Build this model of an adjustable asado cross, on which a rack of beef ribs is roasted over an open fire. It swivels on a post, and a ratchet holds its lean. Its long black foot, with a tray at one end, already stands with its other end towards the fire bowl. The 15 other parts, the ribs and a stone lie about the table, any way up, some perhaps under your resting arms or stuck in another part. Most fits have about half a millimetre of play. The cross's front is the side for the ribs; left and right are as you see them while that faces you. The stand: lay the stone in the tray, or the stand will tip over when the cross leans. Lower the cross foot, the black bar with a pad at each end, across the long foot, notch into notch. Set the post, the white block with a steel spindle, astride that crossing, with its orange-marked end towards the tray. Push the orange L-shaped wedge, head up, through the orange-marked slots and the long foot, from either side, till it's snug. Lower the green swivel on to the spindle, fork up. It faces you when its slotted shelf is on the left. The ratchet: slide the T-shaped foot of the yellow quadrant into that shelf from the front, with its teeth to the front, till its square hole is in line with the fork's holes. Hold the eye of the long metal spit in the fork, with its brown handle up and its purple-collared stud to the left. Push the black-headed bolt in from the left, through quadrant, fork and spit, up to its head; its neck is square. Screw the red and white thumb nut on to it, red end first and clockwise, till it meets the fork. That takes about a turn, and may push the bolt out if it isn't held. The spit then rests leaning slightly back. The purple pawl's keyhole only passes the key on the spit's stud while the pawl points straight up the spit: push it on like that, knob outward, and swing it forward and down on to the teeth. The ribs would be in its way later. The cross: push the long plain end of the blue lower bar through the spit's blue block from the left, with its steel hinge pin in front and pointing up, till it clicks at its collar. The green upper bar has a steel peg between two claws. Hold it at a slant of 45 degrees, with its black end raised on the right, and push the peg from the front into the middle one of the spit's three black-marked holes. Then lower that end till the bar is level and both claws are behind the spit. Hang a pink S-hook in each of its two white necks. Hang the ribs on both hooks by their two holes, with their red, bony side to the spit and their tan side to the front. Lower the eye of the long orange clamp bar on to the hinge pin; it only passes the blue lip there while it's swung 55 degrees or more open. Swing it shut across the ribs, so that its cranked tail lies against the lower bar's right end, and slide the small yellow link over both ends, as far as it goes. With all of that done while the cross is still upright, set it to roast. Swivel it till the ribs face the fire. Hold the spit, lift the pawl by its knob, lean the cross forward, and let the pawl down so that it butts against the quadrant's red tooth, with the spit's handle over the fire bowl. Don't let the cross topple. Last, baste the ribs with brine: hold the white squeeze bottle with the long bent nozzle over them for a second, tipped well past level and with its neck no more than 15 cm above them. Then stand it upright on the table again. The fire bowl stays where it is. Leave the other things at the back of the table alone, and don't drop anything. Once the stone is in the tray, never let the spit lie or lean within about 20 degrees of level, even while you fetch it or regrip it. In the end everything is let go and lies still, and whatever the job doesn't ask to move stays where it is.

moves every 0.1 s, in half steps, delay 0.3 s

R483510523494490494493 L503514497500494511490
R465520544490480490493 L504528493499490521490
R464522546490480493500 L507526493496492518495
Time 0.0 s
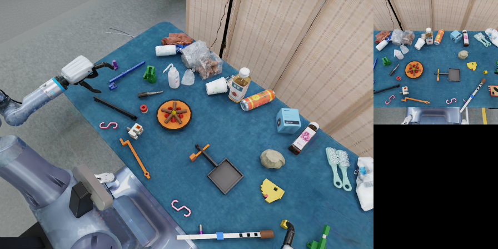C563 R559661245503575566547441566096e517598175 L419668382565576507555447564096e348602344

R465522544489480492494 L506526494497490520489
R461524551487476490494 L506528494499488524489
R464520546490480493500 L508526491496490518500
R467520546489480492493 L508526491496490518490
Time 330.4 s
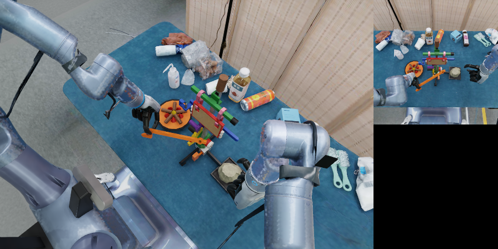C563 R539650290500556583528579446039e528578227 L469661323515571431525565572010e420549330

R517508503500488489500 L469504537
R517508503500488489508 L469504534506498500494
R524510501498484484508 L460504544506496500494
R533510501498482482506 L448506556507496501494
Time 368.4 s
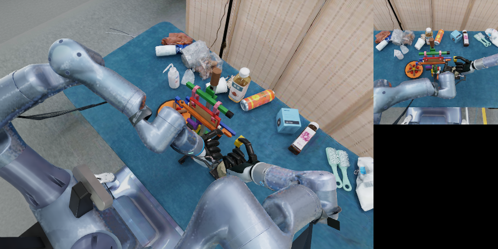C563 R541658314502507600489599493021e518573248 L527657320568515572487599491011e447577320

R466488517504496510490 L518492476494504494493
R466488517504496510490 L518492476494504494493
R466488517506496511490 L517490474494504492493
R466488517506496511490 L517490474494504492493
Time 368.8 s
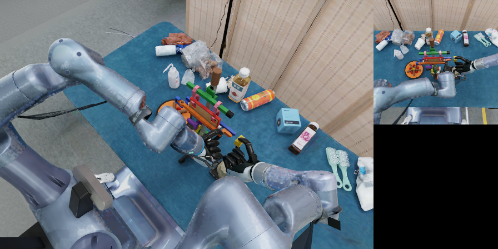C563 R541658314501507600489599493021e518573248 L527657320568516571487599491011e447577321

R466488517506498511490 L518492476494504494493
R469486517506498508490 L520492477494504494493
R468486519506496508490 L518492476493502493493
R468486519504496510490 L518490476493502493493
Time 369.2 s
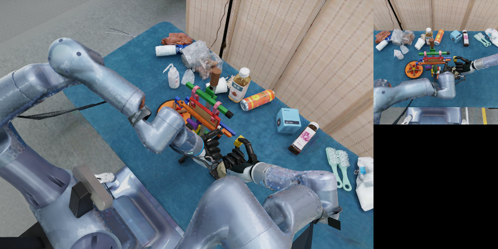C563 R541658314501507600488599493021e518573248 L527657320568515571487599491011e447577321

R466486517506496511490 L518490476494504494493
R466488517506496511490 L517492474494504494493
R466488517506496511490 L517492474496504493493
R466488517506496511490 L517492474496504493493
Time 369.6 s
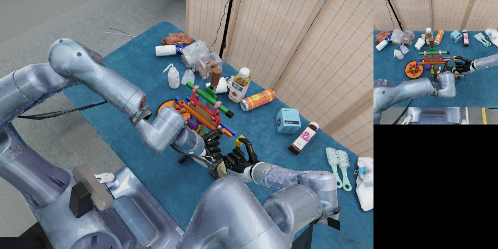C563 R541658314502507600489599493021e518573248 L527657320568516572487599490011e447577321

R466488517504496510490 L518492476494504494493
R466488517504496510490 L518492476494504494493
R465486519504496510490 L518492476494504494493
R465486519506496511490 L517492474493504493493
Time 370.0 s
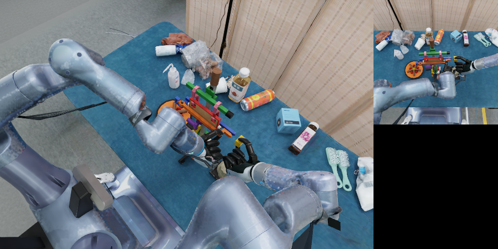C563 R541658314502507600488599493021e518573248 L527657320568515572488599491011e447577321

R465486519506496511490 L517492474493504493493
R465486519507496510490 L518492476494504494493
R466486517507496510490 L518492476494504494493
R466488517506496511490 L517490474494504492493
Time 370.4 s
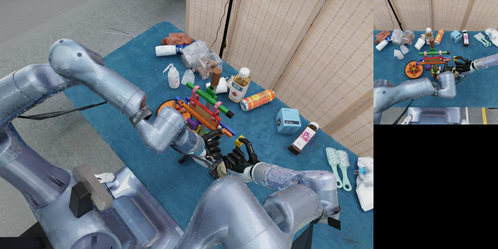C563 R541658314502508600489599493021e518573248 L527657320568516572487599491011e447578321

R466488517506496511490 L517490474494504492493
R468488519504496510490 L518492476494504494493
R468486519504496510490 L520492477494504494493
R466486517504496510490 L518492476494504494493
